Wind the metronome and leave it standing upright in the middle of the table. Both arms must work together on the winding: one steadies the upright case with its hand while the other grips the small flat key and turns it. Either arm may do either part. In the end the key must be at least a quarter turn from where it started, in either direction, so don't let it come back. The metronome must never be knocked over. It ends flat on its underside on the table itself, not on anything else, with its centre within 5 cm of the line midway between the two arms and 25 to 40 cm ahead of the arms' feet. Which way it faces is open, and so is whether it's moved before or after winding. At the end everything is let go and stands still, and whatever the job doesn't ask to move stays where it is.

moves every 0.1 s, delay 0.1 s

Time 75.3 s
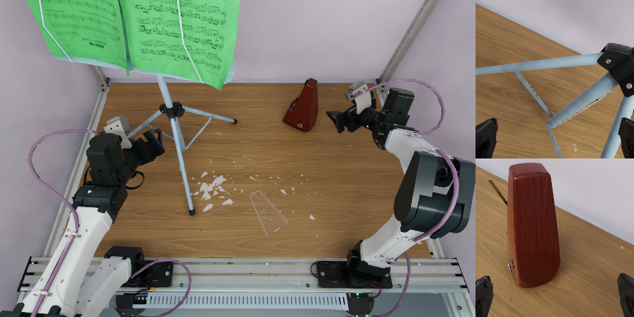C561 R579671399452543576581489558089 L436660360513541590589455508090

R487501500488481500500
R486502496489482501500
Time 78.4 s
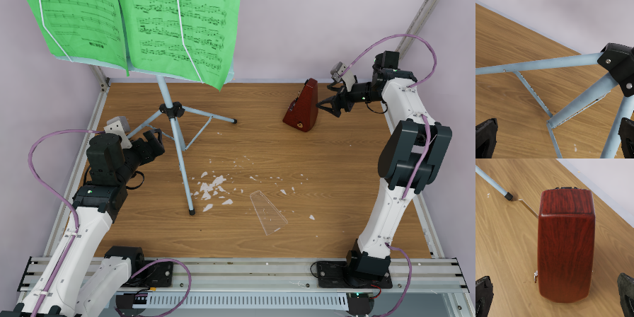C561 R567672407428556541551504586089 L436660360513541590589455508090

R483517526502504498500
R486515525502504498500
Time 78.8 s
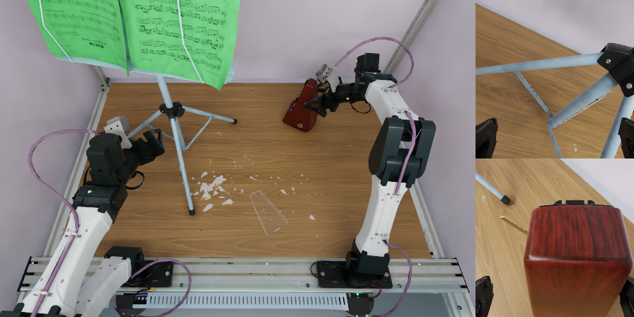C561 R558679413427556539550505586089 L436660360513541590589455508090

R501501514503505497492
R504499511503504497492
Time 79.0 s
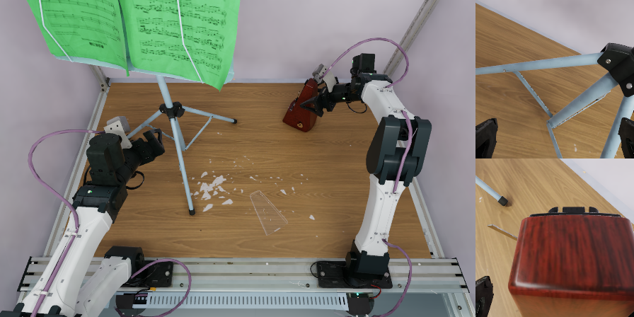C561 R557680414427556540551505586088 L436660360513541590589455508090

R505500509502504498484
R505500507501504498484
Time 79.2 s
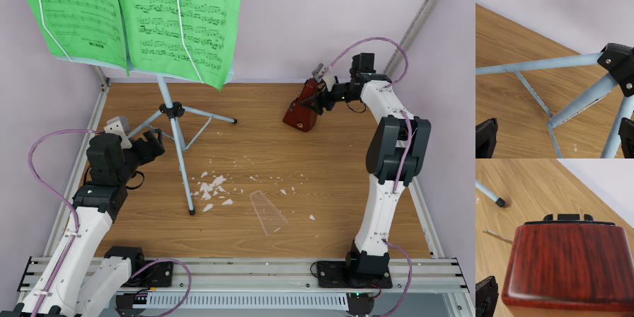C561 R557679414428556540551504586080 L436660360513541590589455508090

R505501507501504498484
R504501506501503498484
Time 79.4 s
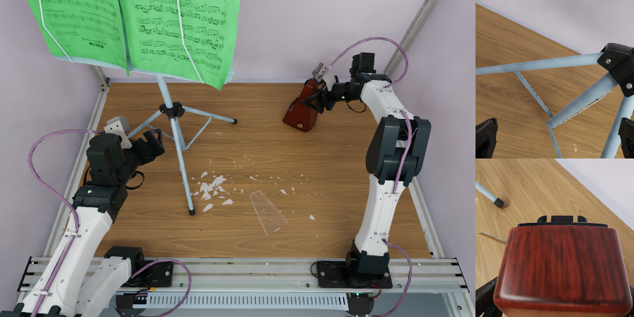C561 R558679415429556542552503585065 L436660360513541590589455508090

R503501504500502499484
R502501502500501499484
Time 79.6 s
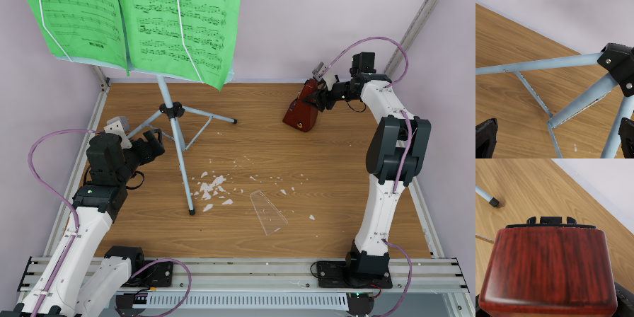C561 R558679416429557543553502585060 L436660360513541590589455508090

R502501501500501499484
R501500501500501499492
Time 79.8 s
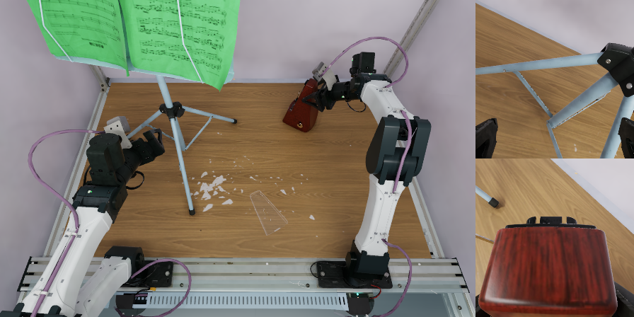C561 R558679416429557543553502585059 L436660360513541590589455508090

R501501501500501499492
R501484501500501499492
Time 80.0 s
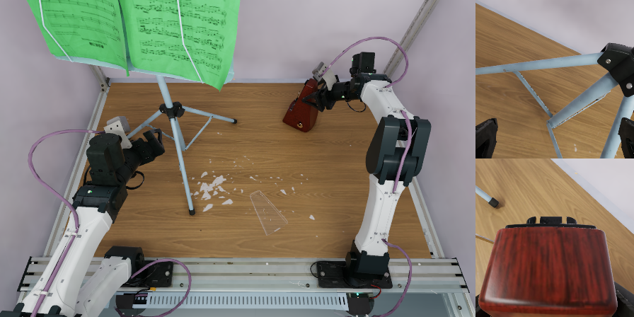C561 R558679416430557543553502585059 L436660360513541590589455508090

R501468501
R501469501
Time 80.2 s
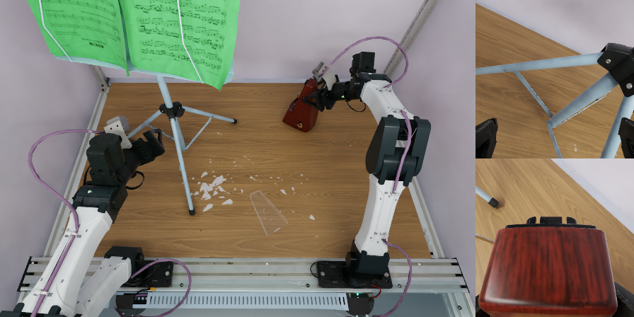C561 R558679416430558543554503584059 L436660360513541590589455508090

R500471499
R497475497504498503490
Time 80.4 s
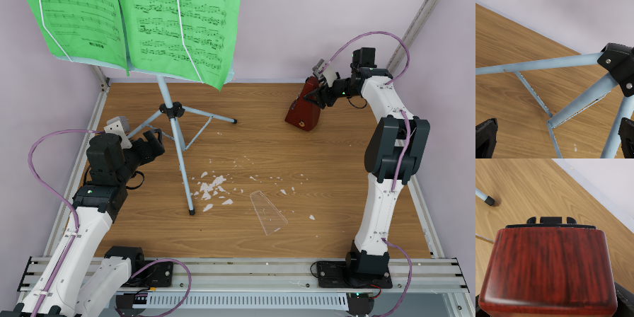C561 R559677417433561542556503583059 L436660360513541590589455508090

R496477497504497504490
R495476499506497504490
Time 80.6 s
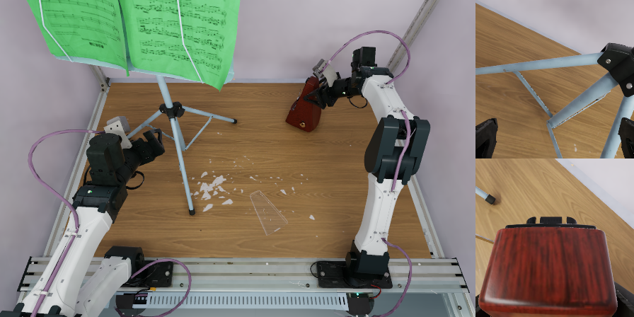C561 R559678416433562542556505583059 L436660360513541590589455508090

R495475500506497504490
R495475501507497504490
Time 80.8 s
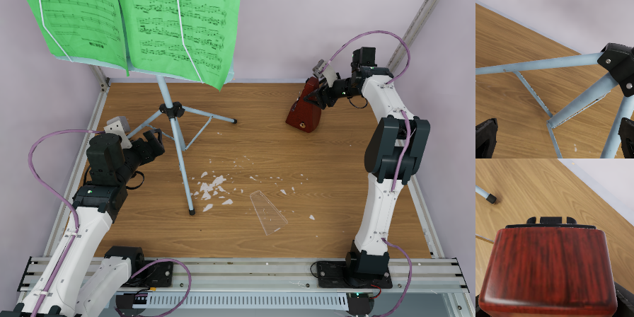C561 R559678416433562541556505583059 L436660360513541590589455508090

R495475501507497504490
R494477500506497504490
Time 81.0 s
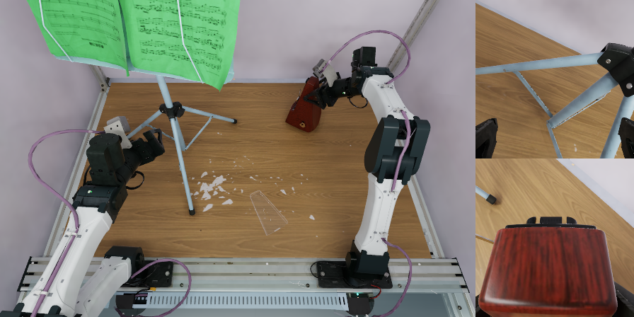C561 R559677416433561541556505583059 L436660360513541590589455508090

R495479500506497503490
R497482501505498502490
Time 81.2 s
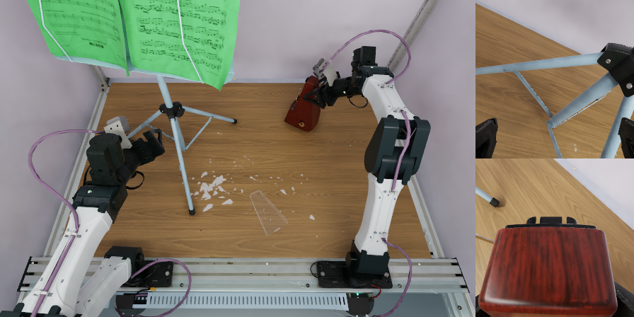C561 R559676416431560541555506584059 L436660360513541590589455508090

R498484501505499501490
R499487501504500500490
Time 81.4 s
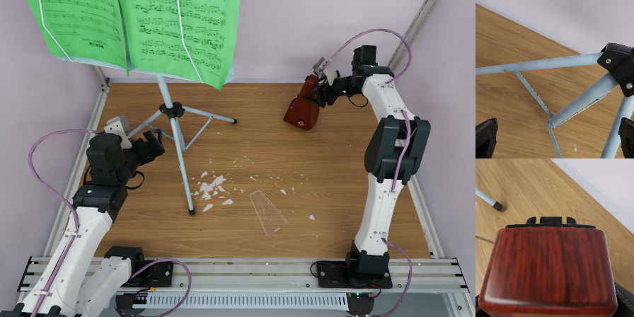C561 R558675416430558541554505584059 L436660360513541590589455508090

R500491500503500499490
R501495499
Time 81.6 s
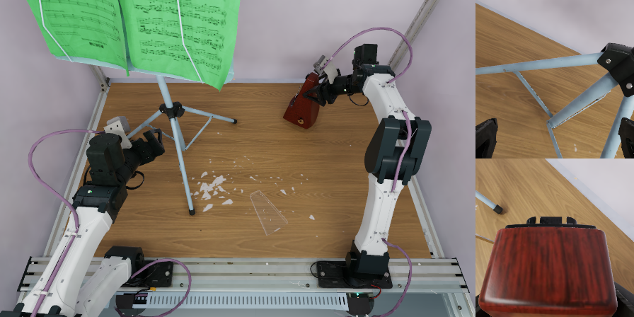C561 R558673416430557542554503584059 L436660360513541590589455508090

hold
R501504500
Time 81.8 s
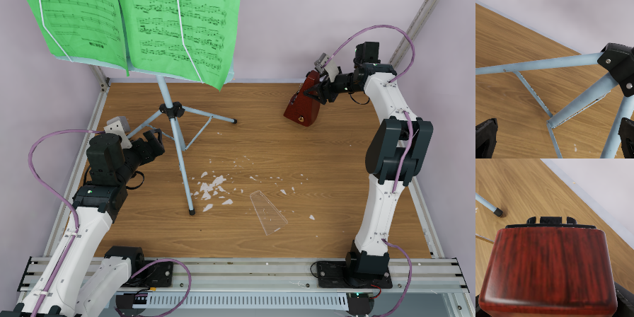C561 R558671416430557543554502584059 L436660360513541590589455508090

R500506500
R501506500
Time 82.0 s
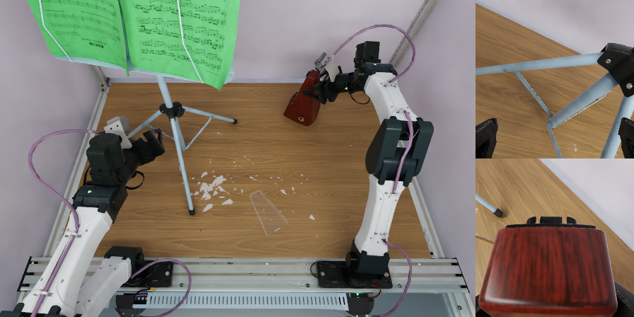C561 R558671416430557543554502584059 L436660360513541590589455508090

R501506500
R501506500
R501506500
R501506500
R501506500
R489505489499498500490 L511499491501499501500
R478504479499496500490 L523498482
R469503470499495500490 L533498474502498501500
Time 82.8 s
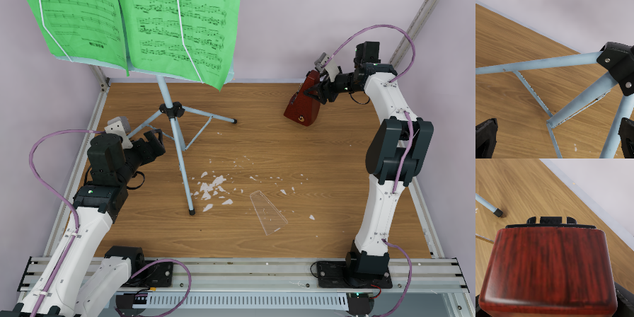C561 R557672415430557543553502585059 L439661358514541590590456506090

R462495465500493499490 L531497472503496501500
R460487467503493499490 L525501474503492501500
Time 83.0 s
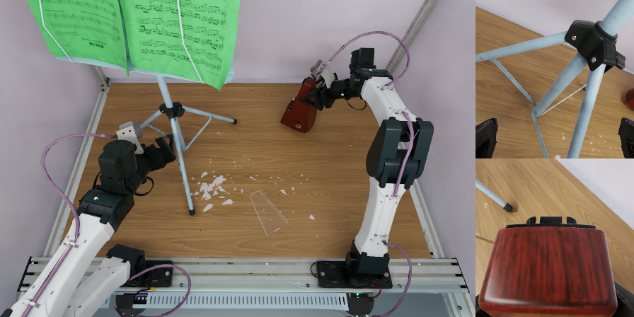C561 R553674410428558539551505586059 L446659354518539590590456501090

R473486478504496499490 L510504484501490501500
R477491479503497499490 L509507486502489501500
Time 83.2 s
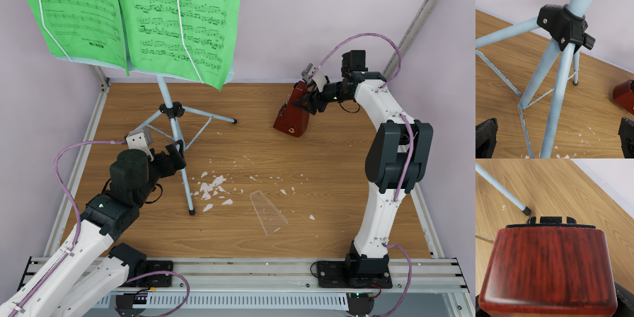C561 R544671404426557535545503589059 L455659349520538590590457498090

R477497478501498499490 L511506487503489501500
R474503473499497499490 L522508483504490501500
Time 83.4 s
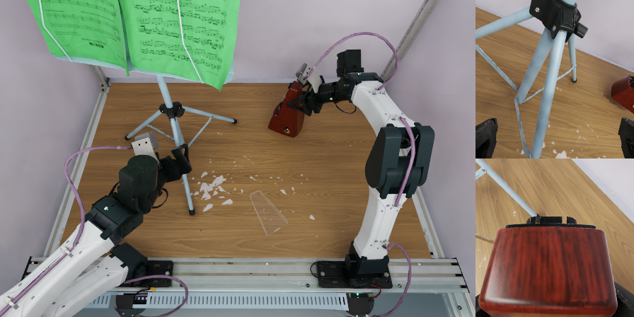C561 R542669402425556535543502590059 L456660348517537591590457501090

R479504478 L516503488504492500500
R475500477499498499490 L513505492505490499500
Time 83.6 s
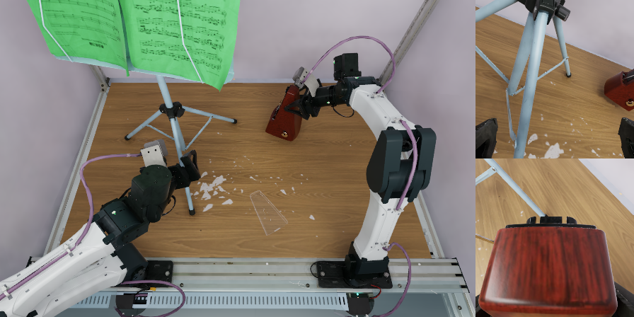C561 R538670397424557533541503591059 L462661343518536591591458498090

R474499477501498499490 L514507495506489498500
R472500473501498499490 L525509492508492497500
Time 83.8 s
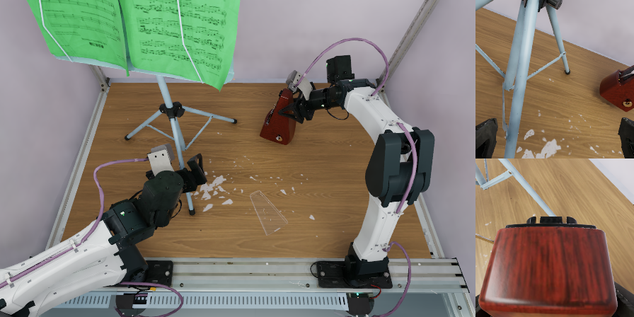C561 R533669394423556530538503592059 L464662342515536592591459501090

R480500480 L521506494506494497500
R477500480500498499490 L518507498507493496500
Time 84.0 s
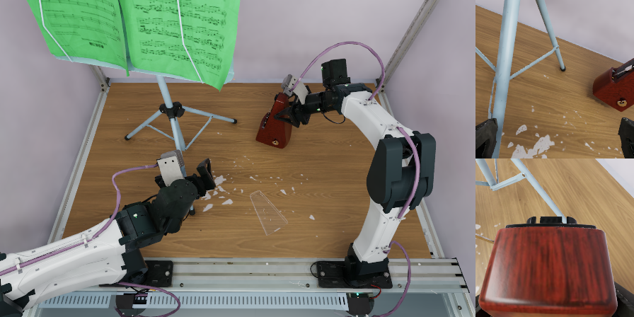C561 R527668388422556527535503594059 L473667339516535592592461498090

R477501480500499498490 L519506500508493494500
R473503475500498498490 L528509498510495493500
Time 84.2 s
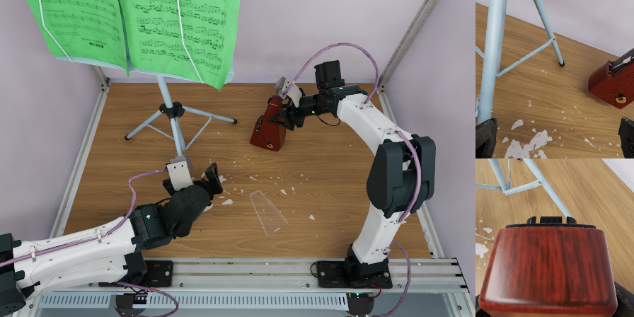C561 R524667386421556526533502595059 L474668339514533593592461500090

R481505480 L523507498508496494500
R477503478500499498490 L521509501508497494500
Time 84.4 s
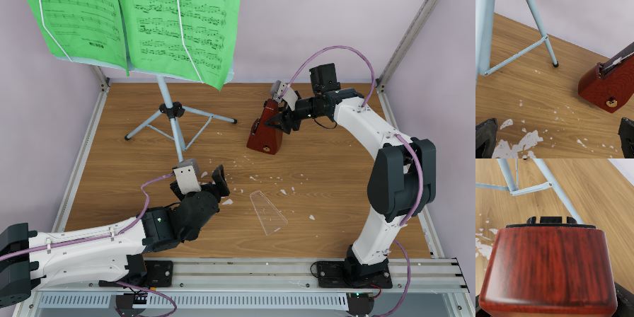C561 R520667381421556524530502595059 L479671338515530594592461498090

R477502479500499498490 L521509503509497492500
R473503476500499498490 L528512504510498491500
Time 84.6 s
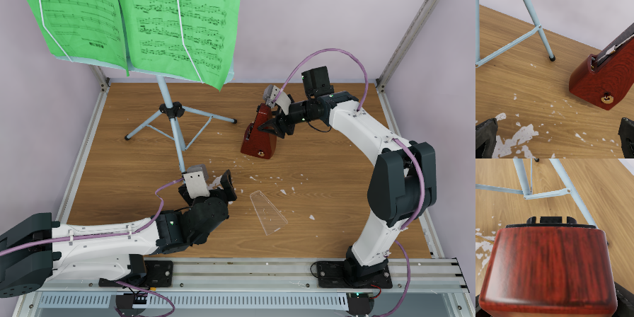C561 R515667376420556521527503596059 L483675338515527595591459497090

R481504483 L523510503508499494500
R479504482500500498490 L523509505508500493500
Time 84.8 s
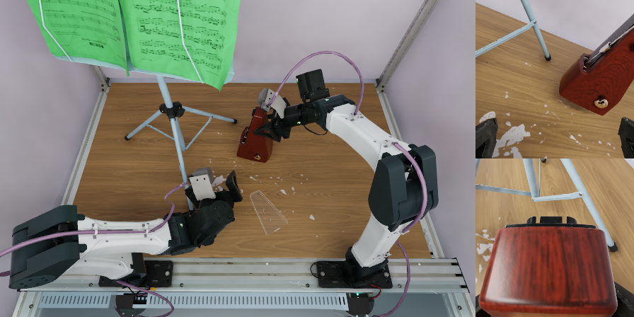C561 R512666373420556519525503597059 L487679338516526595591460496090

R481504485500500498490 L521504507509500491500
R482505486 L523509508509500492500
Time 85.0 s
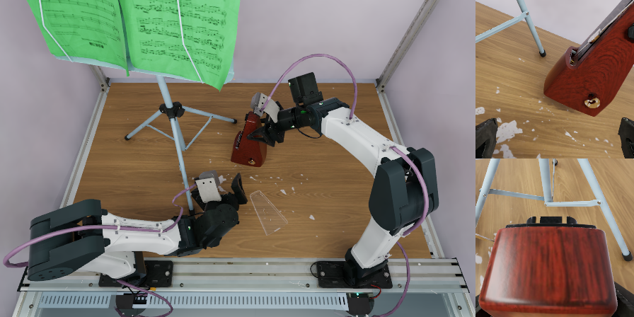C561 R507666369419556516522503598059 L490682339517523596590457494090

R484505488501501498490 L520512507508501495500
R489506492 L514501504507500494500
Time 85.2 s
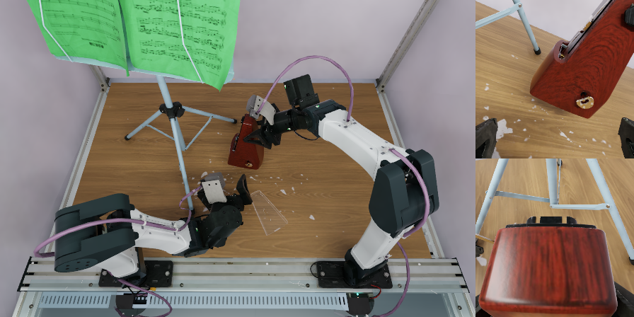C561 R504665366419556515520503598059 L494686340518521596590457492090

R495505499501503499490 L511496504506500493500
R501506505501504498490 L510496504505500494500
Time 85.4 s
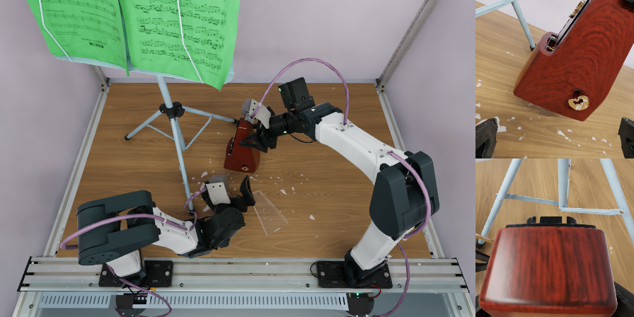C561 R502665364418556513518504598059 L496688341519518596589456491090

R503506506502505498490 L509500504504500496500
R503506506502505498490 L509502504504501497500
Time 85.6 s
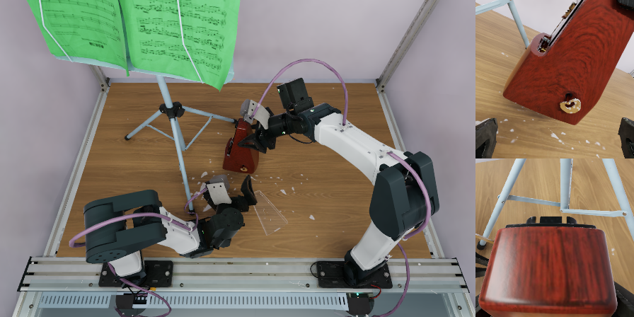C561 R501665363418556513518504598059 L497688341520516597588454490090

R503506506502504498490 L509499504504501497500
R503505505501504498490 L510498504504501497500
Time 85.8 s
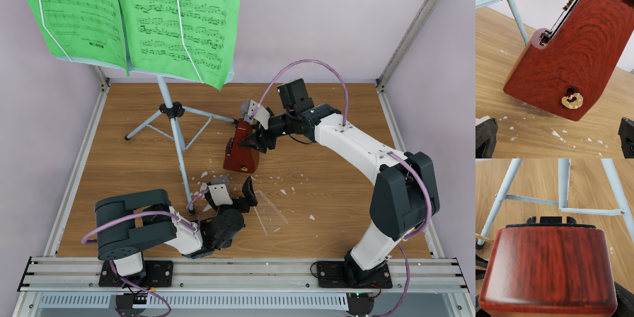C561 R502666364419557514519503598059 L498690341520515597588454489090

R502503505 L511499504503502497500
R501502503 L512499504503502497500
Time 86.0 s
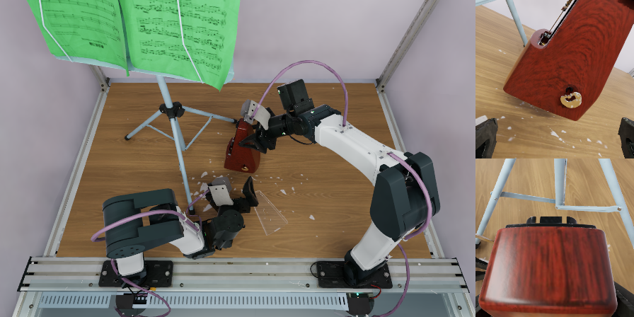C561 R502666365420557516521502598059 L498691341520514597588454488090

L512497504502502497500
L511494503502501497500
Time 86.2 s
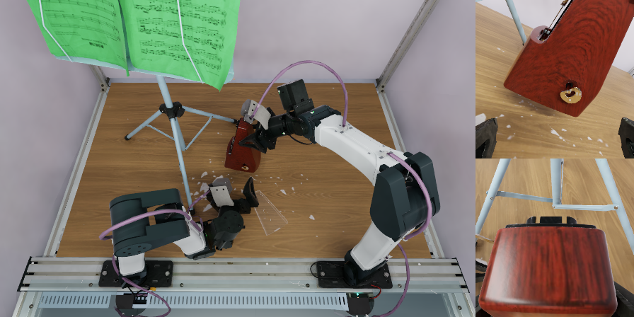C561 R502667365420558517522502597059 L499693341521514597588454487090

L509492503502501497500
L508492503502501497500
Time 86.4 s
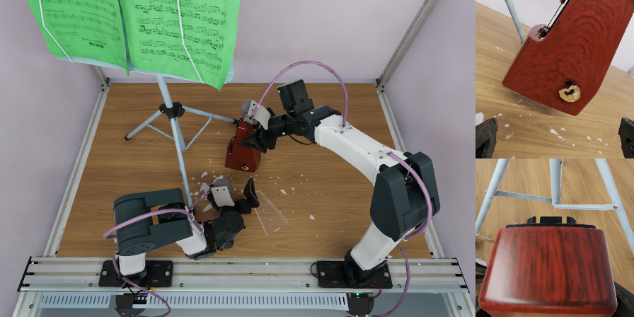C561 R502667365420558517522502597059 L500692341522513597587453487090

L507493503
L507495503
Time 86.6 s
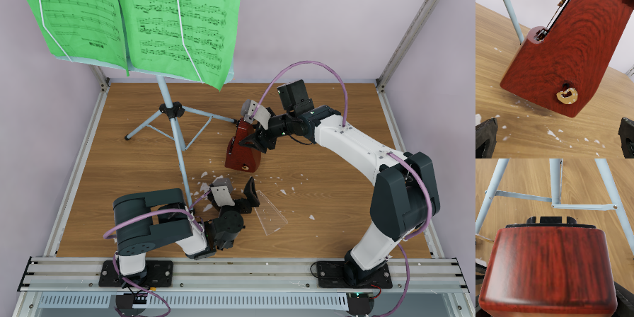C561 R502667365420558517522502597059 L500692342522512597587452487090

L506496502
L504497502
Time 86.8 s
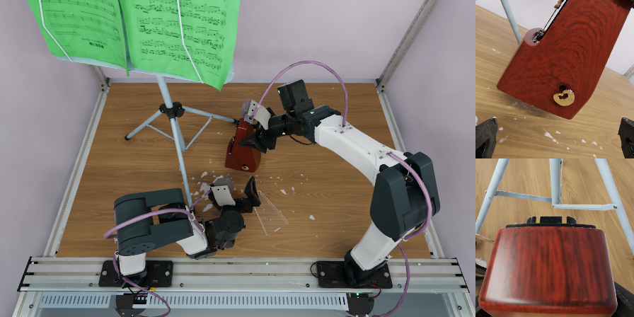C561 R502667365420558517522502597059 L501691342522511597586451486090

L502499501
hold
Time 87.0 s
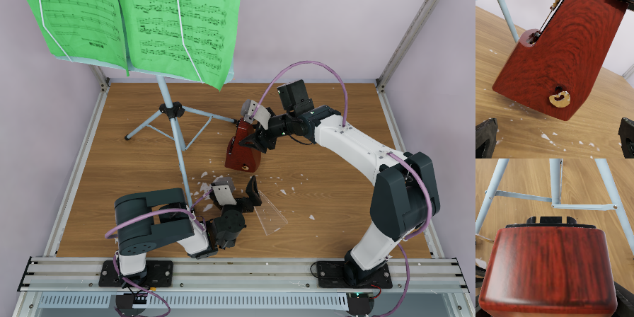C561 R502667365420558517522502597059 L501691342522511597586451486090

hold
hold
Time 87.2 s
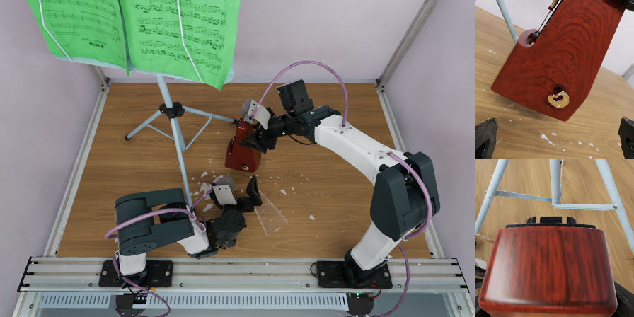C561 R502667365420558517522502597059 L501690342522511597586451486090

hold
L502502509498499494460
L504504516497499488460
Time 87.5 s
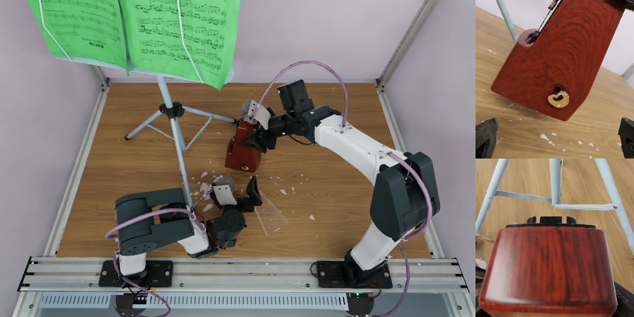C561 R502667365420558517522502597059 L502690342522511597586451486076

L505505519496498485469
L505505518496499483494
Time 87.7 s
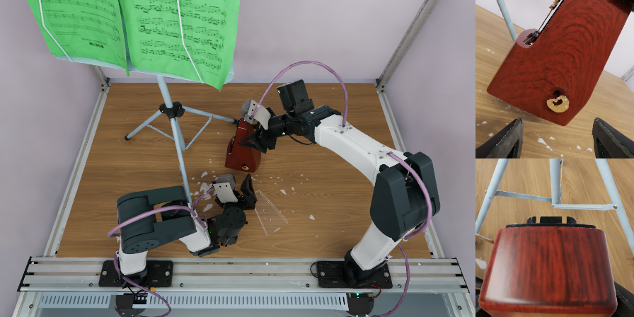C561 R502667365420558517522502597059 L502691345522511597584448487050

L506503514496500483500
L506501512497500483500
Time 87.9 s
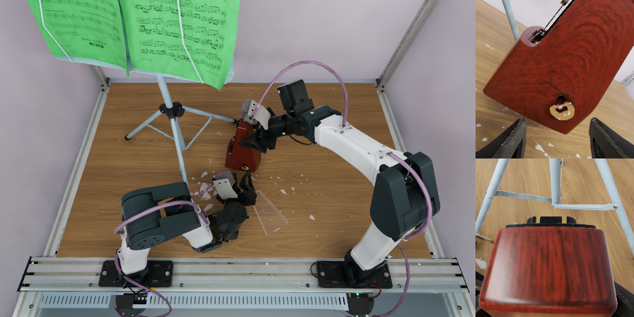C561 R502667365420558517522502597059 L503692348521512597581442489046

L505501510497500484500
L504500507497500487500
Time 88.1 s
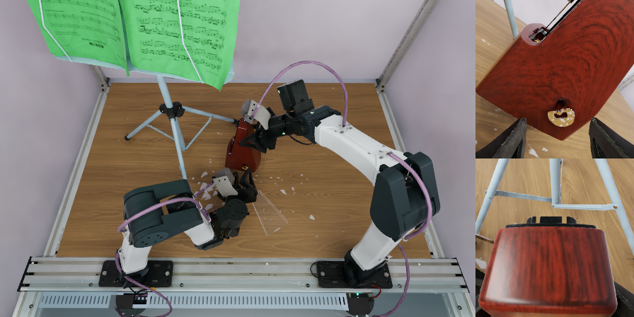C561 R502667365420558517522502597059 L503693350522512597577437490046

L503500507497499485500
L502500508497499483500
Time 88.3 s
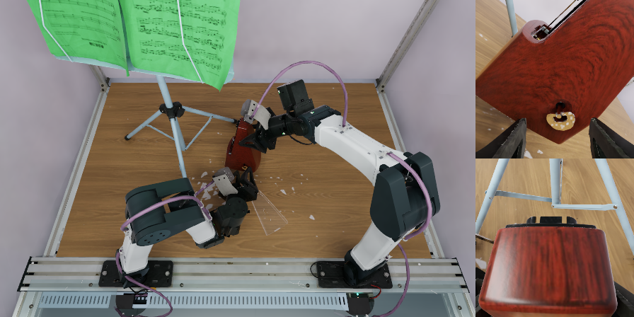C561 R502667365420558517522502597059 L504693351522512597574433491046

L502501509496498481500
L501502506496499485500
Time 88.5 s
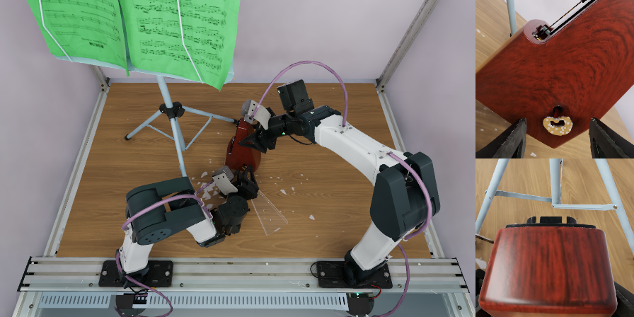C561 R502667365420558517522502597059 L504693352522511597569428492046

L501500503498499489500
L501499501498500493500
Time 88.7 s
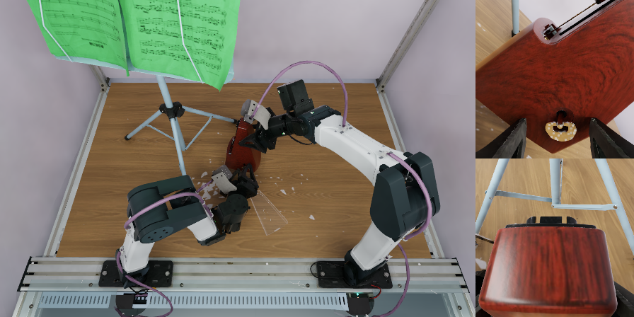C561 R502667365420558517522502597059 L505693353522511597564424494046

L501500501499500496500
L500499501499500497500
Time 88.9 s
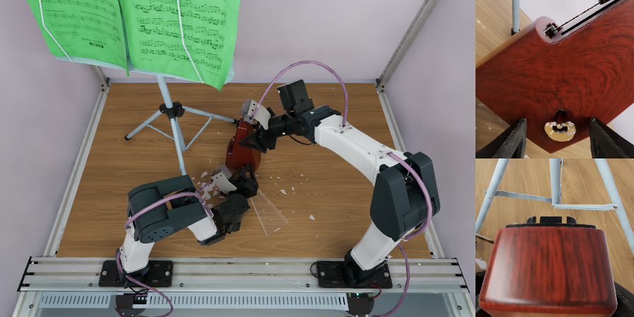C561 R502667365420558517522502597059 L505693353523511597562422495046

L500499501
hold
